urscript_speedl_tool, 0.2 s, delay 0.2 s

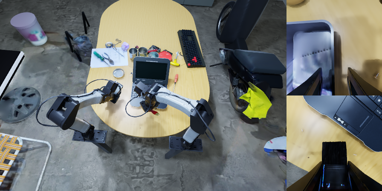R 52 865 372, -5 100 7, 86 0 50, 39. L -187 950 506, 8 86 51, 84 21 -50, 39. Camera 987, 2 88 47, 100 -2 0

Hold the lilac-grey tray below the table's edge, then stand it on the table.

speedl(in_tool([0.001, 0.002, 0.000, -0.01, 0.01, 0.00]), a=5) # right
rq_move(255) # right
speedl(in_tool([-0.012, 0.000, 0.019, 0.00, 0.00, 0.00]), a=5) # left
rq_move(156) # left
